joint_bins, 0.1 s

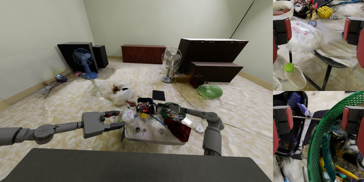R joints 119 -91 -56 -79 30 77 -34, 746 -298 82, 71 38 -60, 16 -91 -39, 106. L joints -102 -18 165 -123 68 10 -105, 520 155 148, 50 -71 -50, -84 -55 -5, 106. Torso joints 93. Base. Camera 133 3 775, 79 2 -62, 3 -100 1

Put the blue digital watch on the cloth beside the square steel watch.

127 133 130 131 140 126 111 254 128 128 128 128 128 128 128 255 128 128 128 128
